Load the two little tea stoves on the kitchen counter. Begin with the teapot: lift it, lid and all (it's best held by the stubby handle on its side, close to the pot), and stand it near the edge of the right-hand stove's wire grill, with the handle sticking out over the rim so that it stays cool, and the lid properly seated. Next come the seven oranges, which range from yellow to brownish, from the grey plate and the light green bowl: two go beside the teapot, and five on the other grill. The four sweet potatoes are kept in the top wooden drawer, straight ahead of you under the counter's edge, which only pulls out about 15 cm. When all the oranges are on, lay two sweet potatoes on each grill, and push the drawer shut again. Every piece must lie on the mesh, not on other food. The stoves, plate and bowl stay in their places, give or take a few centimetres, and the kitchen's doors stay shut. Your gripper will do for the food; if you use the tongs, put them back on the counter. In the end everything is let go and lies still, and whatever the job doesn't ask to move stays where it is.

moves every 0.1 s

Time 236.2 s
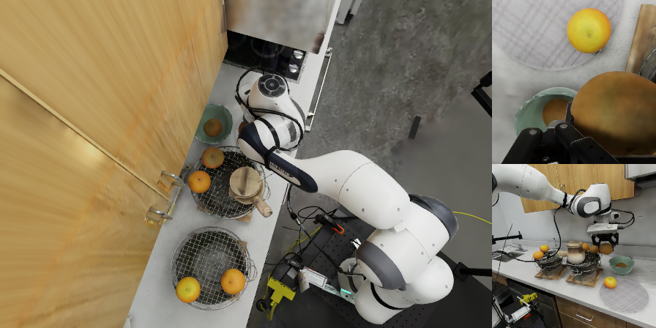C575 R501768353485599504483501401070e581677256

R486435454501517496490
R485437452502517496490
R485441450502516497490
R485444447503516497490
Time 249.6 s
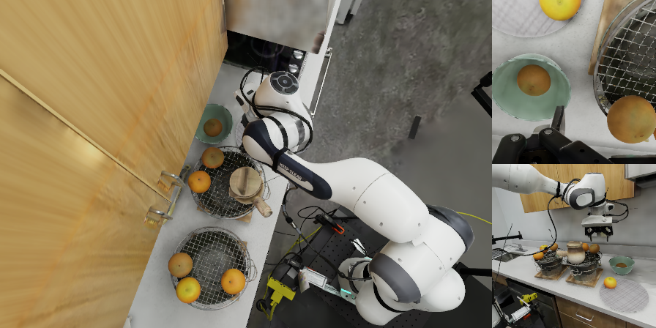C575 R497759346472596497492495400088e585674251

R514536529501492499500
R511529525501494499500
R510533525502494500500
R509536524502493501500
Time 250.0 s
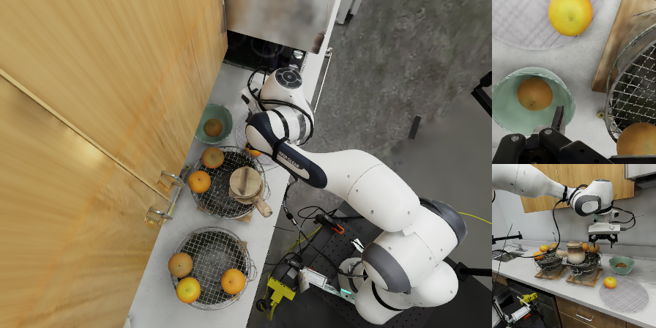C575 R502766350473596494499493400088e583676255

R511543524503492501500
R509536521503494501500
R509540519503494501500
R509543515503494501500
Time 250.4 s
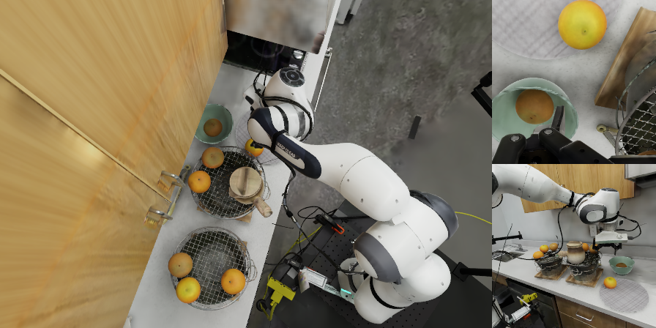C575 R505777355472596491508493401088e580678260

R511549514504493501500
R509540512504495501500
R509542510503495501500
R507542508503495501500
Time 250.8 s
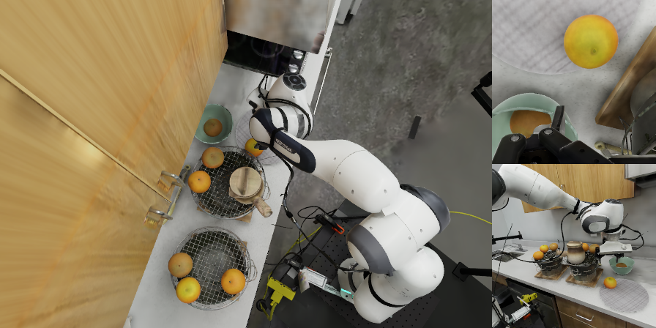C575 R508788356471595489514493401088e578680264

R507542507503495501500
R506534507504496500500
R504531507504497500500
R503527506504498500500
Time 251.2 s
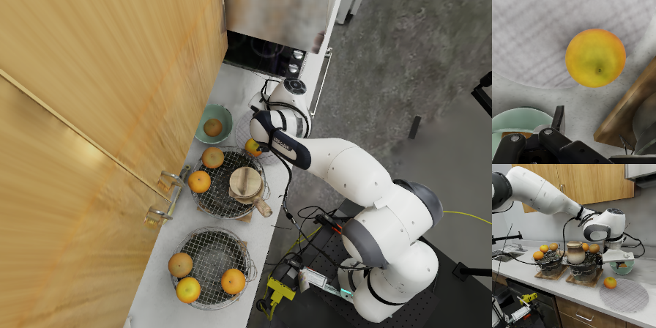C575 R509797357471595488519494402088e576682267

R502525505503498500500
R503524505503499500500
R503519505503499500500
R503517505503500500500
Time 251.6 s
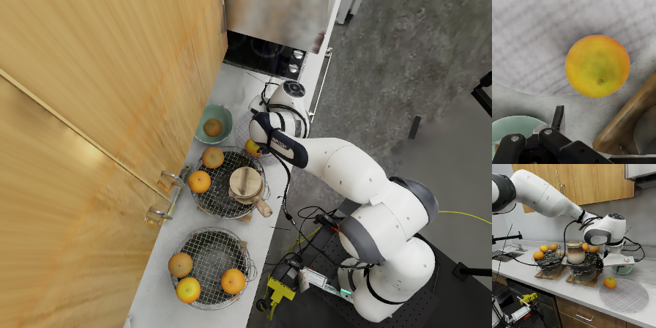C575 R509801356471595488521494402088e575684269

R502516505503500500500
R502516505503500500500
R502517505503500500500
R502518505503500500500
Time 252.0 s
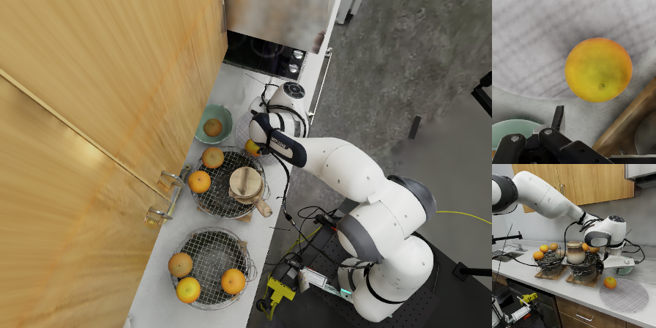C575 R509804356471595487522494403088e574685270

R502516505504501500500
R502513505504501500500
R502510505503501499500
R503508504503500499500
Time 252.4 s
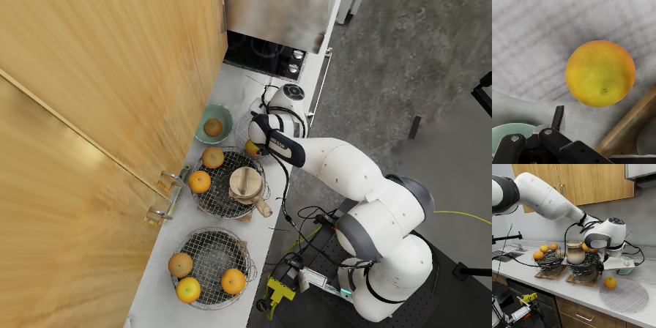C575 R509805356470595488522494403088e574685270

R503508505503501499500
R503508505503501499500
R503507504
R502505502
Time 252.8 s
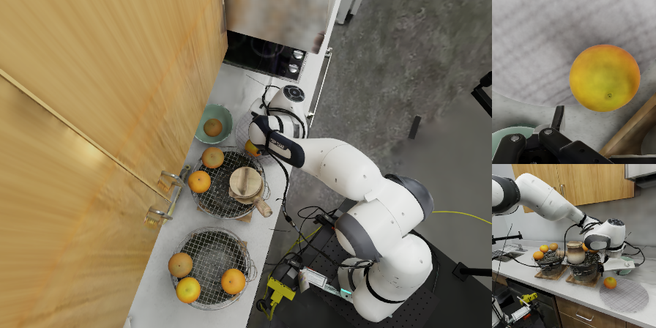C575 R509807357471595490521496402088e573685271

R501503501
hold
hold
hold
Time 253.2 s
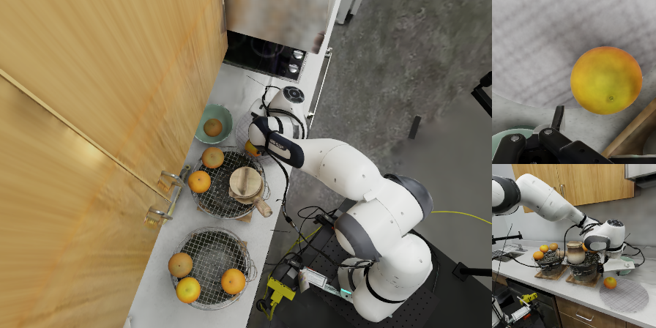C575 R509808357471595490521497402088e573686271

hold
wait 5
R499513500
R496527500
R495536499
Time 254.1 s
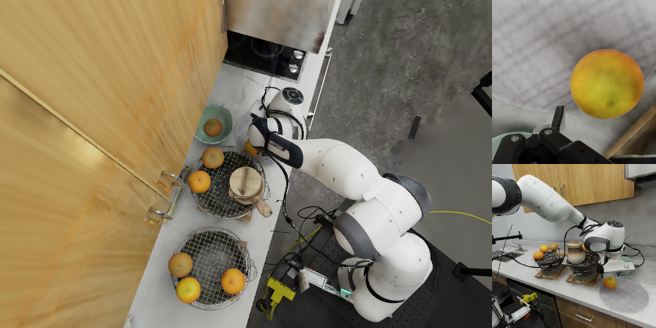C575 R509810357472595491521497402088e572686272

R494540499
R493535500
R493528501
R492519502
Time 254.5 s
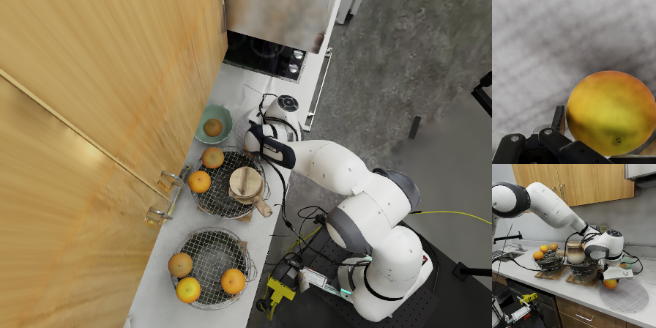C575 R509821356474596491522496402088e569690275

R492513502500501503500
R493507503500501503500
R493504503500501503500
R494502503499501503500
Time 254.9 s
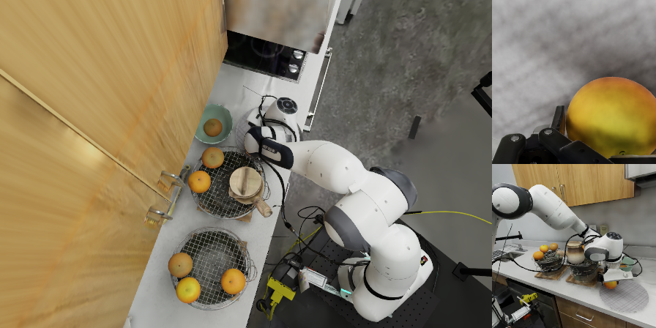C575 R509823356474596491522497403088e569691276

R494501503499501503500
R494501503499501503500
R494501503499501503500
R494502503
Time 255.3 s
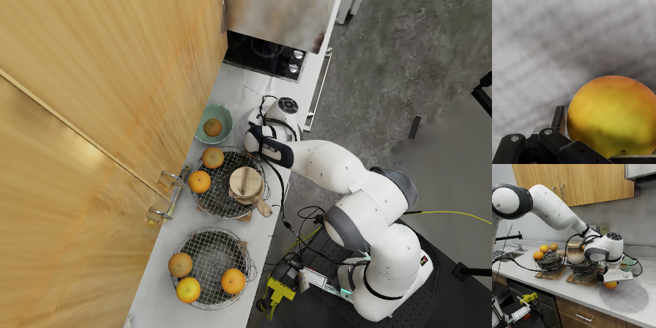C575 R508823356472596491522497402088e569691276

R496502503
R497501502500501501460
R498500501500500500460
R499500500500500500460
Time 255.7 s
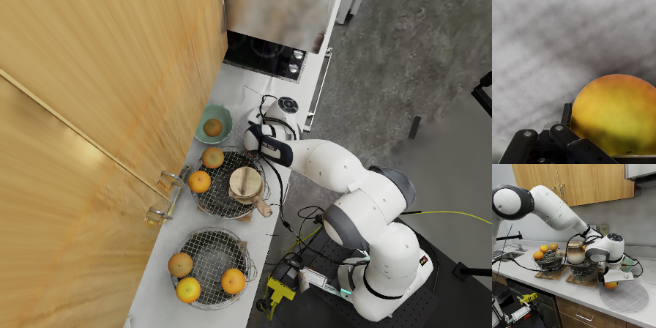C575 R507824357471595491521497402076e568692277

R500499500500500500460
R500500499500500500460
R501500499500500500460
R501500499500500500460
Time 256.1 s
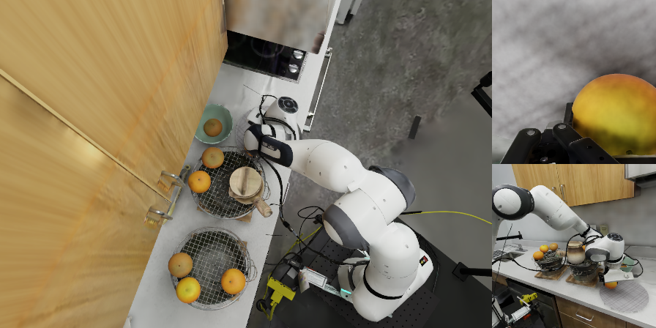C575 R507823357471595491521497402073e569692277

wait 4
R502486499
R502473500
R503451500
R504432500
R505418497
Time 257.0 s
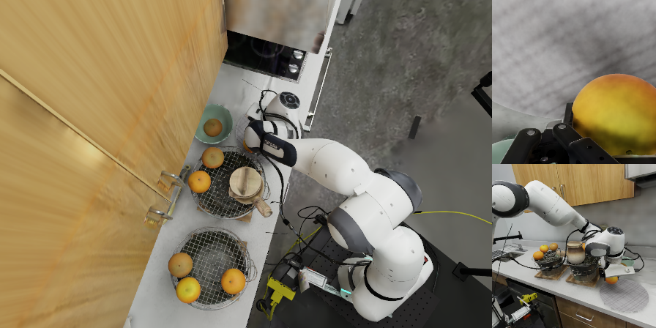C575 R506813359469595492522499402073e571688274

R506411495500501498490
R504411491500502497490
R502414487500502497490
R498417482499502496490
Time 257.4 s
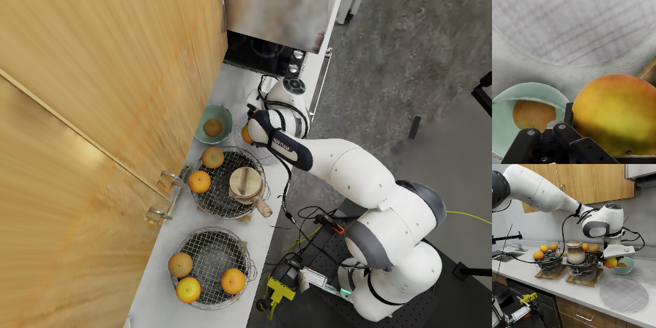C575 R504787359467594494522501403073e578681265

R494420478500502496490
R488424472500502496490
R484428467500503496490
R480434459499503496490
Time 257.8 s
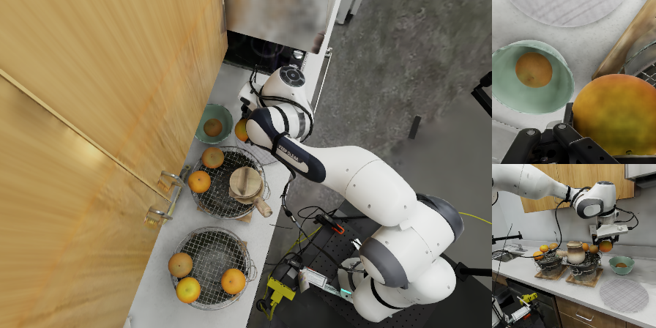C575 R498765352466594495522502403073e583676256

R478439454499503495490
R477446448500502496490
R476451444500502496490
R481463446500502496490
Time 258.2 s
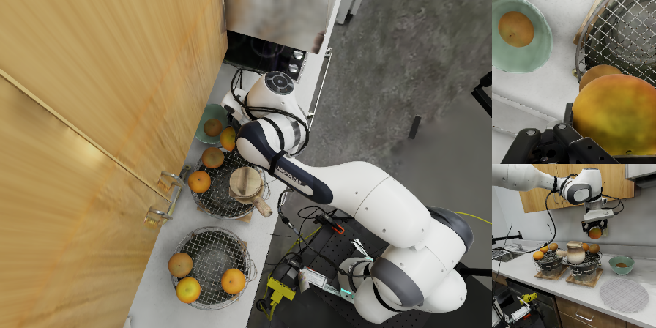C575 R487749338466594494523503403073e585674249

R486472450500503496490
R490479455500503497490
R498487467500503497490
R501493465500503497490
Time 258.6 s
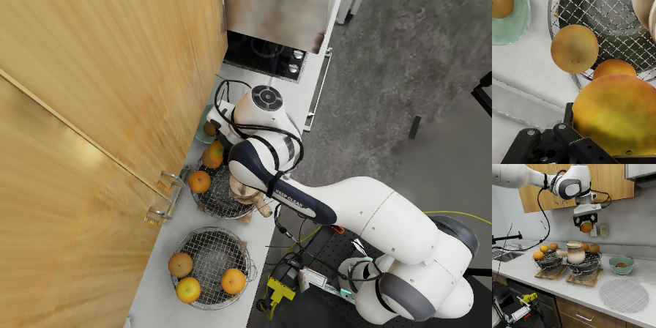C575 R479742326465593494524503403073e587672244

R503496461501503498490
R501497454501503499490
R502497461502503499490
R503501460502503501490
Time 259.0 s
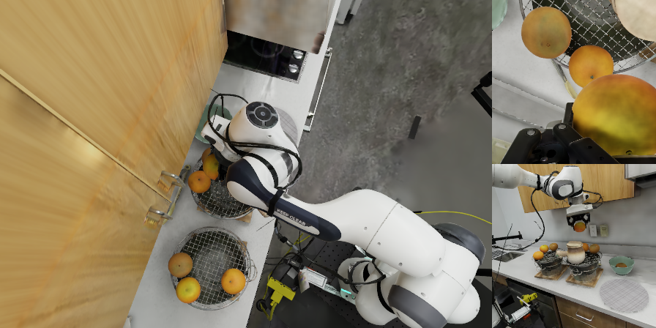C575 R476740314464593493525502403073e590671240

R504505459503503502490
R504509455502503503490
R505507461502503502490
R505510460501503503490
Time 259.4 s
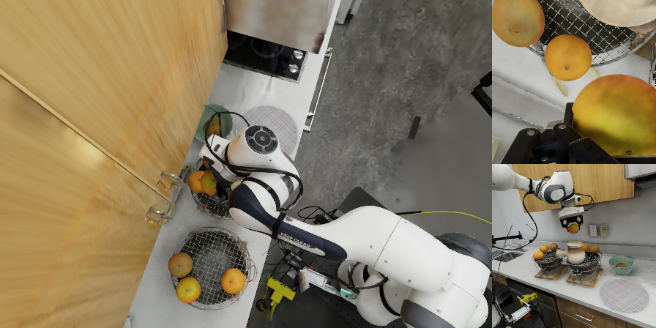C575 R474742304463593495526505404073e594671235

R505513459501502503490
R504517456501502504490
R504515463500502503490
R502517463500502502490
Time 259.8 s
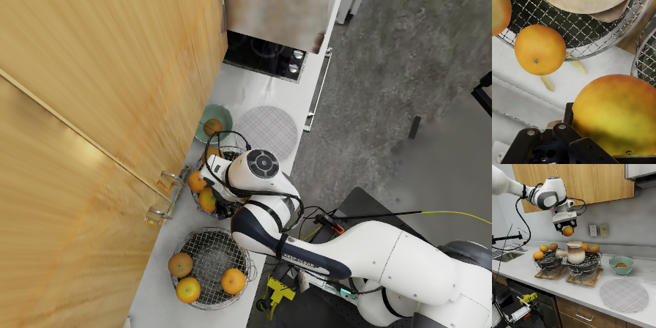C575 R472747292460592495528507404073e597671230

R499519464500502502490
R496522461500501502490
R497518468
R493520469500501500490
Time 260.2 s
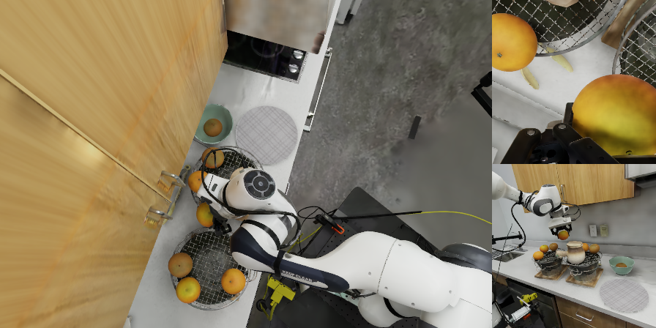C575 R470754282459591494530508405073e598671229

R489521470500500498490
R483524468500499497490
R485521475
R481524478500500497490
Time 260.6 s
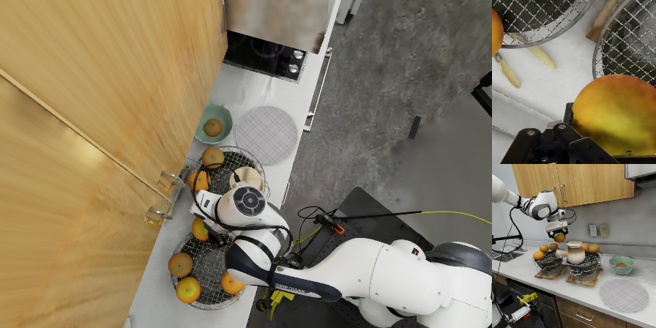C575 R465760273461592492534506406073e595671229

R478526481501499495490
R473529479501499494490
R471531481501499494490
R471530485501499495490
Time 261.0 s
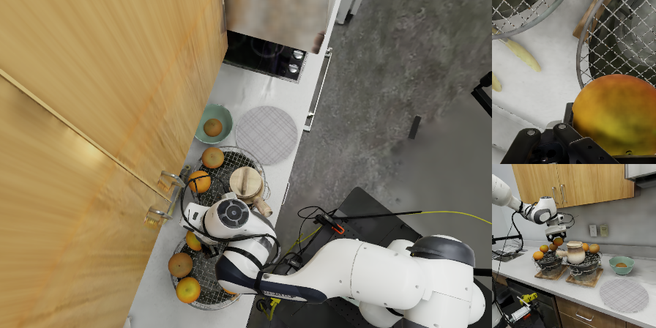C575 R460768266466594491538504407073e588671233

R476526491501500496490
R483523497501501497490
R489520501501502498490
R493517502502502498490
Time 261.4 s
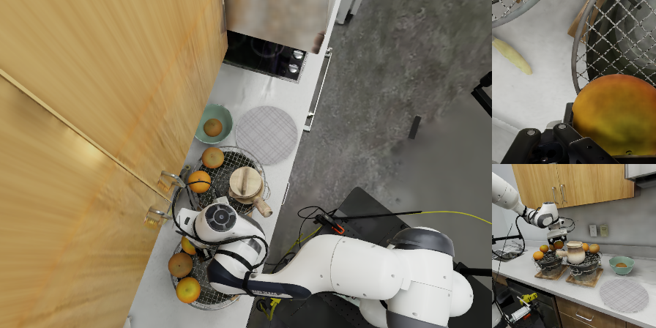C575 R455776265468594489539503408073e582673237

R495514502502502499490
R496508501502502499490
R497507501
R498507501502502499490
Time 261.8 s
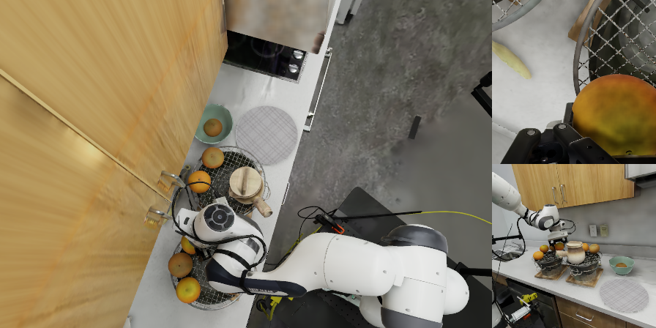C575 R455779265469594489539502408073e580673238

R498508501502502499490
R498510501502502499490
R499510501502502499490
R499508501503502499490
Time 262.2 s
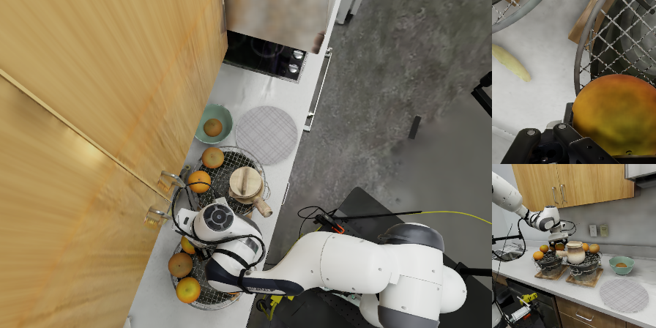C575 R454782265469594489539502408073e578674239

R500505501503501500490
R501503500503501500490
R501501500
R502501500
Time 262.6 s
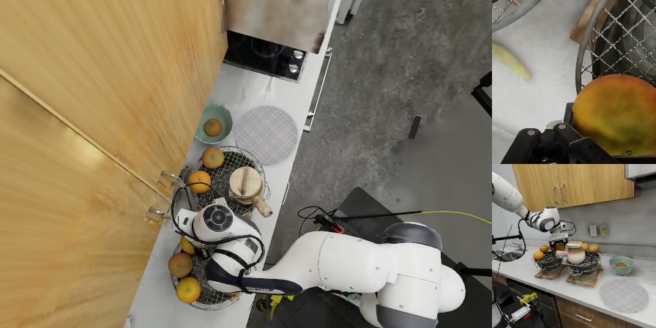C575 R454782265468594489539503408073e578674239

R502501500
R503501500
R503501501
R503500501
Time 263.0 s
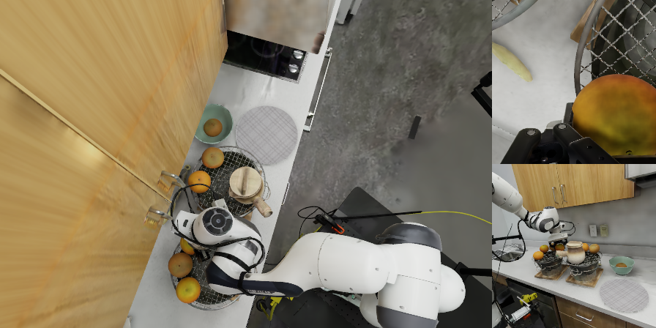C575 R454783265468594491539504408073e578674239

R503500502
R503500502
R503500501
R503500501
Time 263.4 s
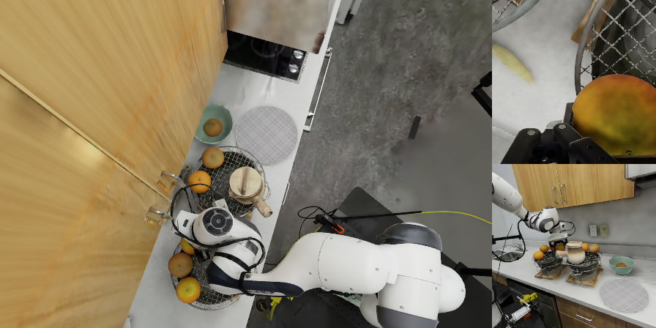C575 R454783265469595492538504408073e578674239

R503500501
hold
hold
hold
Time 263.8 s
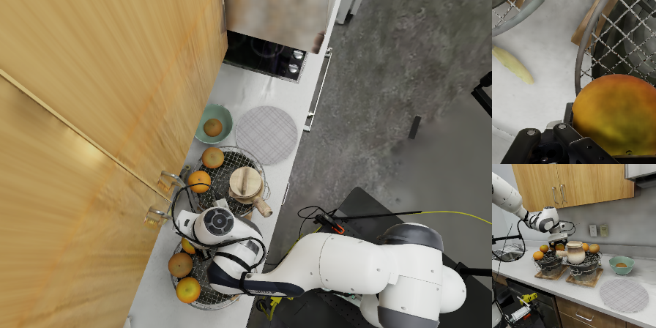C575 R454783265469595492538504407073e578674239

hold
hold
R499500499500500500516
R499500499500500500516
R499500499500500500516
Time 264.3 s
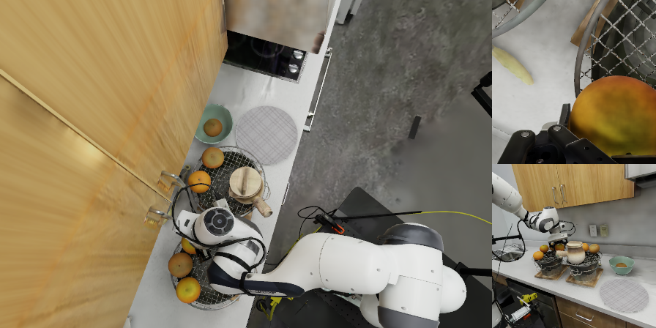C575 R455783265469595492538504408083e578674239

R499499499499500500510
R498498500
R498498500
R498498499
R498498499
R498498500
R498498499
R498498499
R498499499
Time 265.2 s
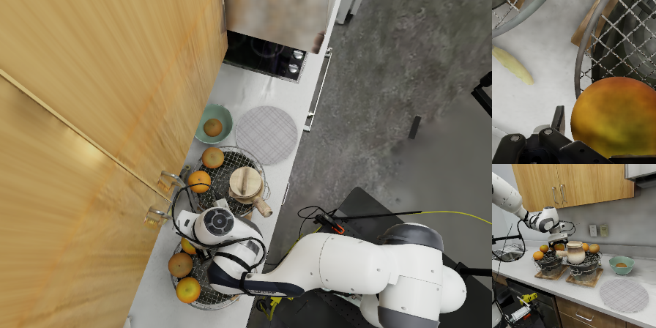C575 R455783265469595492538505408088e578674239

R501487500
R504475500
R509464503499501500500
R513458506
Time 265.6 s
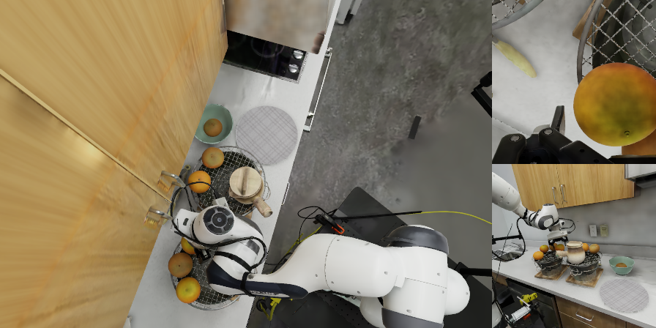C575 R454776266468594492538505407088e581673237

R521460517499505501500
R527464526499507503500
R531471534499509503500
R534478537499509503500
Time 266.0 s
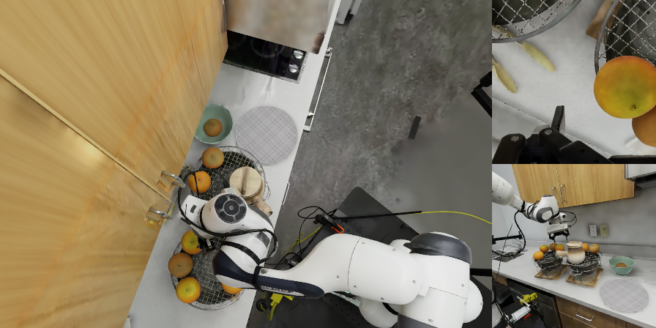C575 R459764274464593494530505405088e589671234

R535483536499509503500
R527491524500505502500
R526491524500505501500
R525491527500505501500
